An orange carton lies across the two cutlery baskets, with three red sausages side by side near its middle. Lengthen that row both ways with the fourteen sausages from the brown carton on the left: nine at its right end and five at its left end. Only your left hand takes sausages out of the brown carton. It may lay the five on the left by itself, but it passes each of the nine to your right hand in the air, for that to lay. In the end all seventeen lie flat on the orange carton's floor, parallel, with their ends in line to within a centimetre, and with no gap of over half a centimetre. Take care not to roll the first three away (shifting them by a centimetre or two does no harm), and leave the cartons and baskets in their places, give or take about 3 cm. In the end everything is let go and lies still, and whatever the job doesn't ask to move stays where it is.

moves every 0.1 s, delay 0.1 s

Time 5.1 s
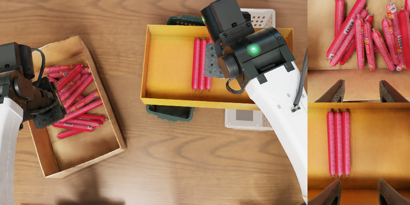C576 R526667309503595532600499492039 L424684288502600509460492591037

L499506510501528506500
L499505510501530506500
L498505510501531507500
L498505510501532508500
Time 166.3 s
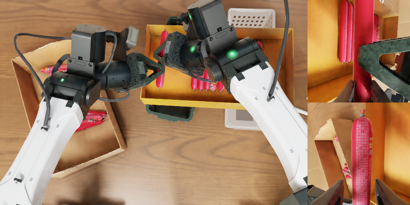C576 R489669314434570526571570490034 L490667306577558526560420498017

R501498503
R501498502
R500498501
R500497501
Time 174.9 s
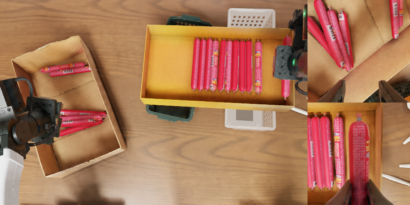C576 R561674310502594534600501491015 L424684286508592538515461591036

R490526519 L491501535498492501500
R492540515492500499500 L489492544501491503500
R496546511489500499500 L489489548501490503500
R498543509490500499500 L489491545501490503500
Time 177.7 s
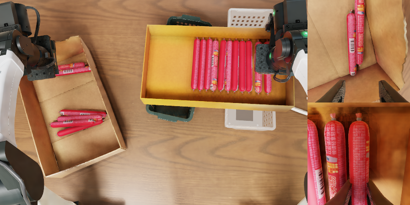C576 R557696317502598521600500493015 L415689321496597526489474596036

hold
hold
hold
R500500500500500500514 L504499487501500502500
R500500500500500500505 L507498474503500505500
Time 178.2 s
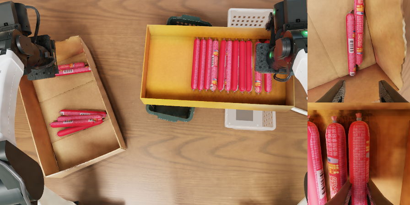C576 R557696318502598522600500493018 L415689321496596526489474596036

R499501498 L511496462504500506500
R497501495498500500500 L511488458505500507500
R495501495 L509486459506499508500
R493500497 L509491459506499508500
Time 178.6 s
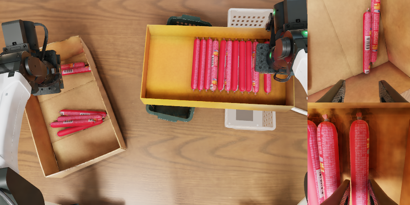C576 R557696317502598521600500492021 L418689311491595529491471595036

R494497500501500500500 L509494458505499508500
R495495500 L508496457505499508500
R497487500504500500500 L508495458505499508500
R497477500507500500500 L507496458505498508500
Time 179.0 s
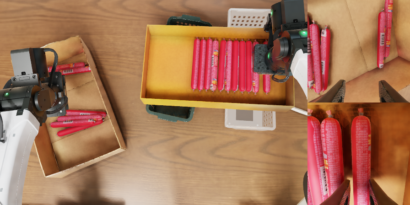C576 R556696317502598520600500492021 L422686298484593534494465593036

R499463500509500500500 L507497460505498508500
R499453499511499500500 L506498462504498508500
R500456499511499500500 L503500470503498506500
R503462497510499500500 L501502475501498504500
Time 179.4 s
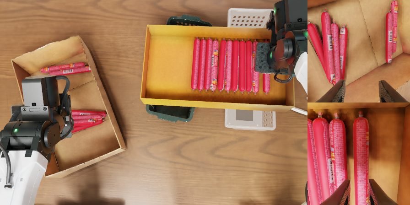C576 R556689316501597525600501492021 L425684287478589540497459591036

R507470492507500500500 L500504479500498503500
R508475489505500500500 L501505480
R508478489504499500500 L501505482500499502500
R509482489503499500500 L500505484
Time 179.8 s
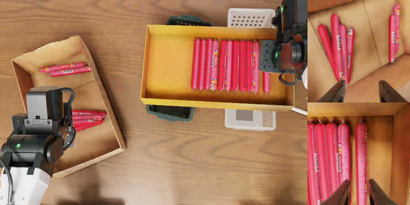C576 R556682315501595530600501492021 L426683282475588541498458590036

R509485490503499499500 L500506486
R508486491503499499500 L500506486500499502500
R508486490503499499500 L500506486
R509487489 L500506486
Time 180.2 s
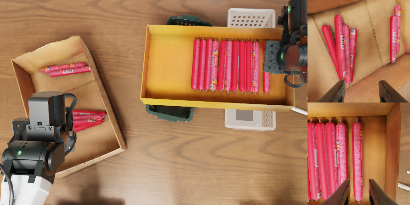C576 R558679314502595532600501492021 L426683280474587541498457590036

R508489489 L500506487
R506492491 L500507489
R505494492 L499507491
R505495492 L499507492
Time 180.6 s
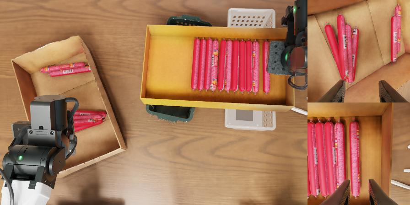C576 R559677313502594533600501491021 L427682279473587542498456590036

R505495493 L499507491
R504495493 L499507492
R503497493 L499505494
R501500495 L499503497
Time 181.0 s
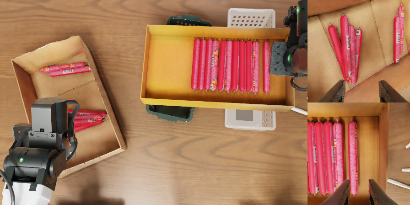C576 R560675312502594534600501492021 L426683277473587541498457590036

R501502497 L499502498
R501503499
hold
hold
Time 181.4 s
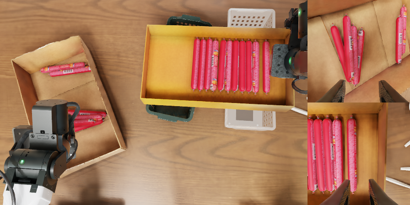C576 R560675311502594534600500492021 L426684276473587541498457590036

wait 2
L502514504499500498505
L505529507498500496505
L507541507496499494500
L507533503495499494500
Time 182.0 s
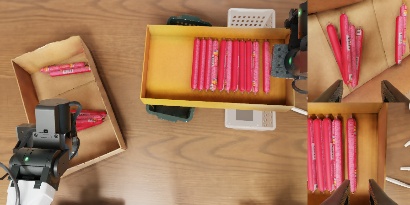C576 R560675311502594534600500492021 L427689278473587541497456590040

L508533503496499492500
L508532506498499492500
L508536504497498492500
L506531501496498492500
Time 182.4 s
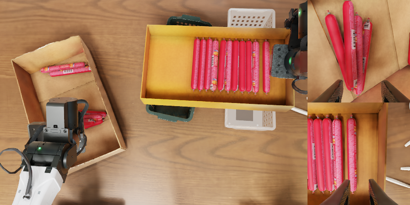C576 R560675311502594534600501492021 L428699280477589539495458591040

L505525502496498494500
L504521502496499495500
L504519502495499496500
L503514500496499497500
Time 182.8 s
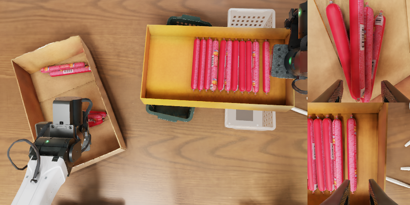C576 R560675311502594534600501492021 L429707281480591536493462592040

L503511501497499497500
L503510503499499497500
L504512503498499497500
L504513502498499498500
